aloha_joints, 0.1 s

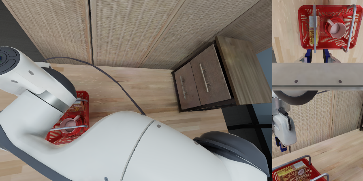R joints 17 -4 38 -127 4 124 6, 288 431 310, 0 0 -100, -100 -4 0, 28. Camera 150 251 868, 28 -31 -91, -9 -95 30
[0.304, -0.078, 0.664, -2.223, 0.073, 2.165, 0.110, 0.35]

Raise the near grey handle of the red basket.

[0.300, -0.064, 0.661, -2.204, 0.060, 2.154, 0.110, 0.35]
